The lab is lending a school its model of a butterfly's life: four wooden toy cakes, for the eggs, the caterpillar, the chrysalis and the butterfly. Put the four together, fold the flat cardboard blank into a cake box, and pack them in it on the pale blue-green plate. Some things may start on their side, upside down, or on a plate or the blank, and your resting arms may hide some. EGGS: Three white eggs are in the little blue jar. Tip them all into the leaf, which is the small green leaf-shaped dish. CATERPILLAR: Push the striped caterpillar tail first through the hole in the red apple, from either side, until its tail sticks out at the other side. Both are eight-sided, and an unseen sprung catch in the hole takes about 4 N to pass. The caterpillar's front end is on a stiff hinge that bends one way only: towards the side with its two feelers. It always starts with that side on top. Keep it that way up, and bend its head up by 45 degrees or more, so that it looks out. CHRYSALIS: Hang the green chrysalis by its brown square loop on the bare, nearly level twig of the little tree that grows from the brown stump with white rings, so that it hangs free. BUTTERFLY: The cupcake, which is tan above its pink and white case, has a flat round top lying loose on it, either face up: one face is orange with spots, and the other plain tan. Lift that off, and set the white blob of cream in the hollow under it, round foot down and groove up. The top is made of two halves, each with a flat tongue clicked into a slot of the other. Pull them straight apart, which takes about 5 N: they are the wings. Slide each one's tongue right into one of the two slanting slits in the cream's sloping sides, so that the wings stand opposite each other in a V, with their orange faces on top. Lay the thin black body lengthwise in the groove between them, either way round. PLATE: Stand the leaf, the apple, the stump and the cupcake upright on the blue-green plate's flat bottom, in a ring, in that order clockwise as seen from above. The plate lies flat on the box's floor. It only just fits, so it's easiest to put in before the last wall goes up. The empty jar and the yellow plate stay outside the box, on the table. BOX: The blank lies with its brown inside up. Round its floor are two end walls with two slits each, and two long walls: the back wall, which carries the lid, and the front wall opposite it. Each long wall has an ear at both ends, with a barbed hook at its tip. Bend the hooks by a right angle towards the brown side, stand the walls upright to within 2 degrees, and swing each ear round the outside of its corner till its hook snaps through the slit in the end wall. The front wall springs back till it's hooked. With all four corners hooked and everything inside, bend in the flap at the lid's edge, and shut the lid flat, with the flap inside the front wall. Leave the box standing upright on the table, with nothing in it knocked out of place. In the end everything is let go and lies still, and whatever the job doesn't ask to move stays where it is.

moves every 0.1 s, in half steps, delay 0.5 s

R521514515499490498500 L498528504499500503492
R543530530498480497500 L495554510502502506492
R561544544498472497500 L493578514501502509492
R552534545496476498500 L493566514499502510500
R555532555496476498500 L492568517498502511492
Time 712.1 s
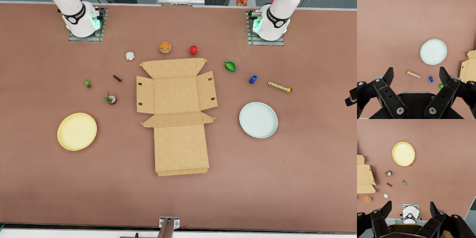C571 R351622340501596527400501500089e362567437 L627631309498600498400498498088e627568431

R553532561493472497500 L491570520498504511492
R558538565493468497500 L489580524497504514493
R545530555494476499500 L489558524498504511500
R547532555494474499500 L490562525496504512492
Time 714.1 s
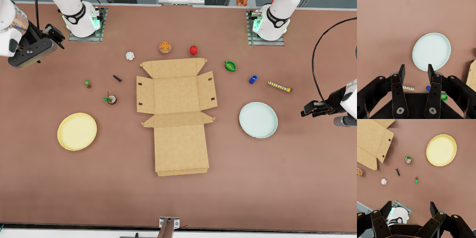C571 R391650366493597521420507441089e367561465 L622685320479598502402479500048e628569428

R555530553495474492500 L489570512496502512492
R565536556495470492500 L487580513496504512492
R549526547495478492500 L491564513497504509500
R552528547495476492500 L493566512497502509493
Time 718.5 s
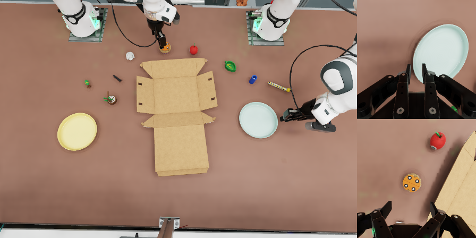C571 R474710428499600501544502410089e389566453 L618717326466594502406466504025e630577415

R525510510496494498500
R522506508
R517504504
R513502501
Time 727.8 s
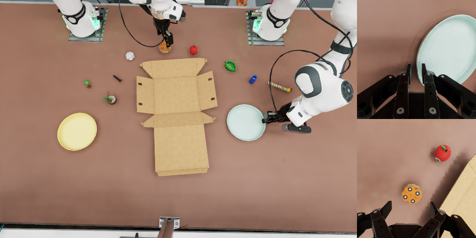C571 R480713431500600500550500414089e394569449 L602729327466594501406466503023e625582409

L494506494501500502476
L498504497503500501476
L500502500502500499477
L501500502502500499492
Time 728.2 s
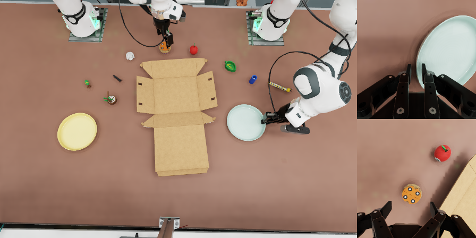C571 R480713431500600500550500414089e394569449 L601729326466594501406466504023e625583408

L502500503
L502500506
L502500506
L502500506
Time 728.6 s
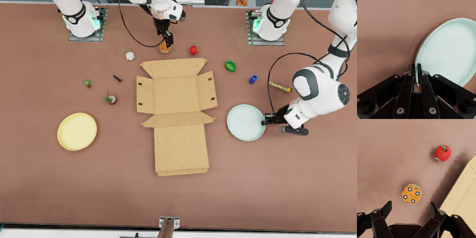C571 R480713431500600500550500414089e394569449 L600730325466594501406466504004e625583407

L502500506
L502500506
L503500505
L503500505
L502500503
L504476502
L504452502
L498410504
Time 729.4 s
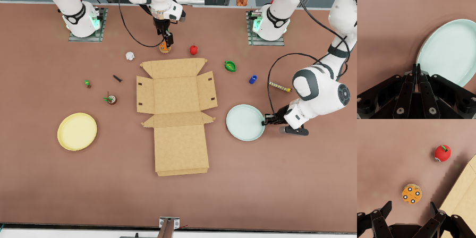C571 R480713431500600500550500414089e394569449 L600730325466594501406466504004e625583407

L494370506
L468372516
L443392530497502502496
L435426539
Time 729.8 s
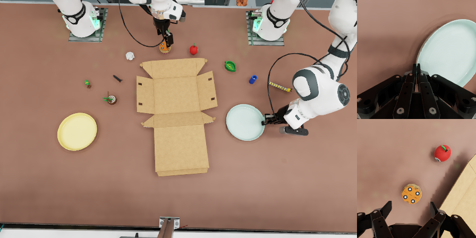C571 R480713431500600500550500414089e394569449 L600729325466594502406466503004e625582408

L425460550497504499496
L419478552
L427484545497502499496
L426484540
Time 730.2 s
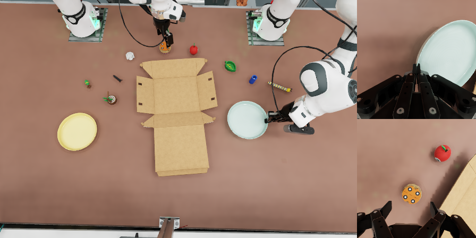C571 R480713431500600500550500414089e394569449 L597715325466594503406466504003e624578414

L424482537493502500496
L432480534493502500496
L426478536493502500496
L422476538493500500496
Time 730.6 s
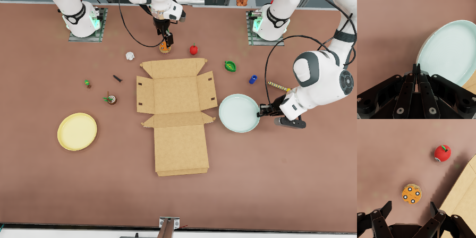C571 R480713431500600500550500414089e394569449 L585712331466594506406466506003e621574419

L429476534491500501496
L426478536491500501496
L424478537492500503496
L432478534494500502496
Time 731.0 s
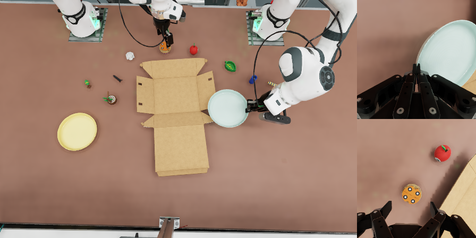C571 R480713431500600500550500414089e394569449 L573712337466594507406466509003e618574420

L427478535494500502496
L423478535494500502496
L430480531492500503496
L426480533492500503496
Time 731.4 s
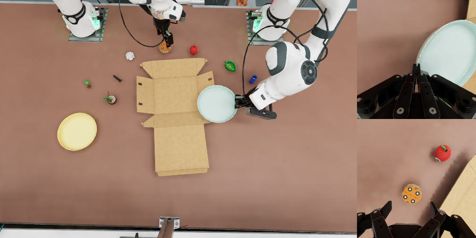C571 R480713431500600500550500414089e394569449 L561712342467594507406466511003e615574422

L423482533492500503496
L431484530494500502496
L427486530494500502496
L421488529493502500496
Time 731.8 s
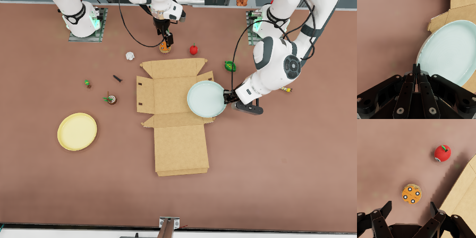C571 R480713431500600500551500414089e394569449 L549711347467594508407466513003e611574423

L427488523493502500496
L419494521494502502496
L413498520495502503496
L420502513495500503496
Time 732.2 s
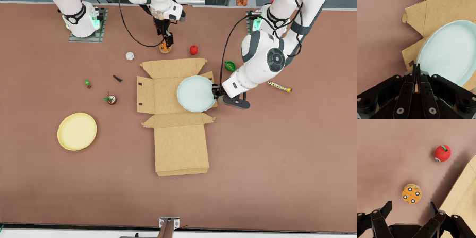C571 R480713431500600500551500414089e394569449 L537711354467594509407466515003e608574425

L432522506495500503496
L444534498495500503496
L455542493495500503496
L463536490495498503496
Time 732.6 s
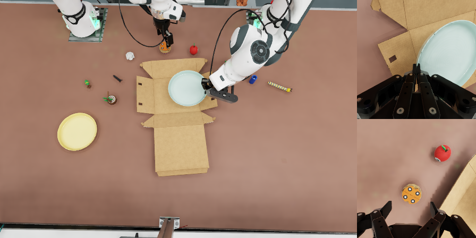C571 R480713431500600500551500414089e394569449 L528710359468594509407467517003e605574425

L470532486495498503496
L476524485495498503496
L480518484495498503496
L483514485495498503496
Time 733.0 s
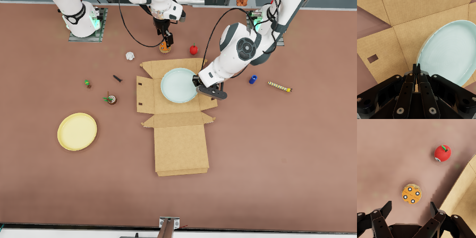C571 R480713431500600500551500414089e394569449 L520715363468594509407467518003e601577423

L483512485495498503496
L483512485493498504496
L483512485493498504496
L484508486493498504496
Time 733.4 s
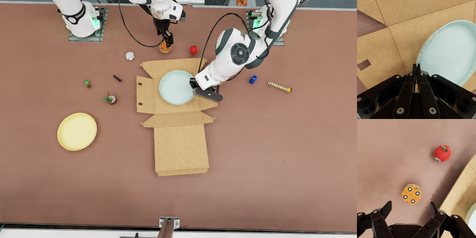C571 R480713431500600500551500414089e394569449 L519720363468594509407467518003e599579420

L484504486495500503496
L484498486495500503496
L484494486495500503496
L484492486495500503496
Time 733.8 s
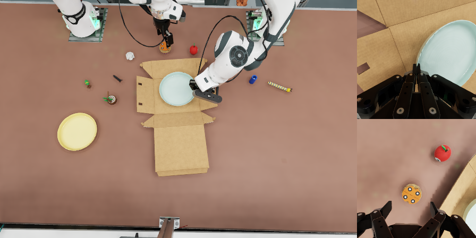C571 R480713431500600500551500414089e394569449 L519723363468594509407467517003e598581419

L485492488495500503496
L488494489495500503496
L491498494
L495500496
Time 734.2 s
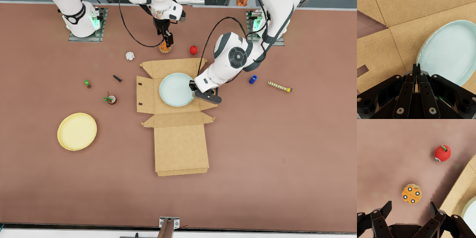C571 R480713431500600500551500414089e394569449 L518724363468594509407467517003e598581418

hold
hold
hold
hold
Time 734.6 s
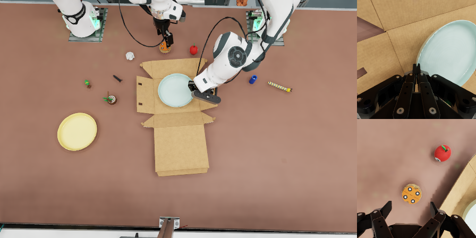C571 R480713431500600500551500414089e394569449 L517723361467594507407467518003e597582418

hold
L500514496
L501528490
L501536490
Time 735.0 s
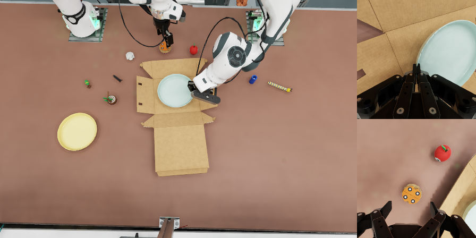C571 R480713431500600500550500414089e394569449 L516723361467594507408466518003e597582417

L500542493
L500530493
L501518494
L501504494
L503502498
L504502500
L504502500
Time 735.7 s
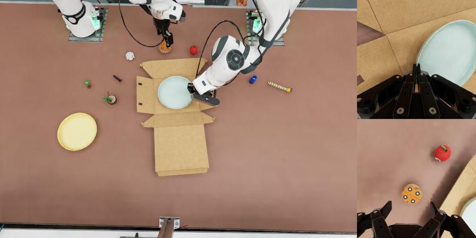C571 R480713431500600500550500414089e394569449 L516729360467594506407467518003e596584415

L504502500501500502514
L504502500501500502510
L504502500501500502510
hold
L498500504
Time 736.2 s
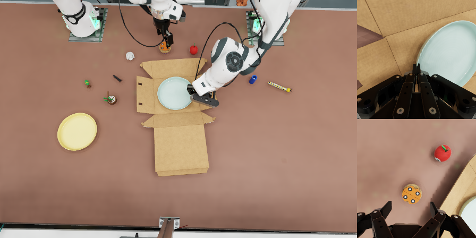C571 R480713431500600500551500414089e394569449 L516729360467594506408466518003e596585414

L496498505
L496498505
hold
hold
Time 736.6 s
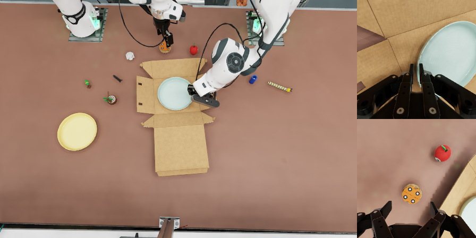C571 R480713431500600500551500414089e394569449 L517729359467594506408466518013e596586414

hold
L512472497
L524444497
L544420502495512492505
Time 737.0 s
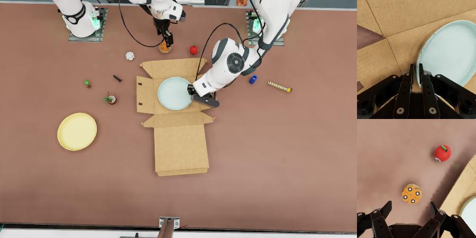C571 R480713431500600500551500414089e394569449 L516729360466594507408465518013e596585414

L565404516492524484505
L582414531488536477510
L594430539483542470505
L596452545484544468509
L593466549483546466505
L591474546486546466509
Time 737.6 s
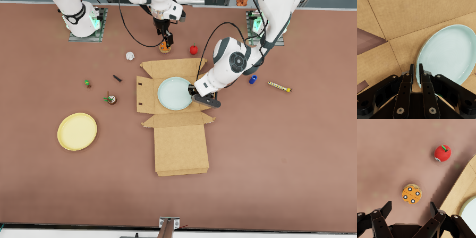C571 R480713431500600500551500414089e394569449 L518723358467594506409466522018e598582416

L589476543487548465505
L591478539490548466509
L590478537492548465505
L592478536494546466509
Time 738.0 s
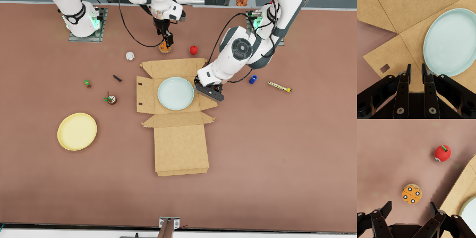C571 R480713431500600500551500414089e394569449 L528716361479598504412479543027e602576425

L591480534494546466505
L590480533496546464508
L592480532496548464500
L590480530496548464508
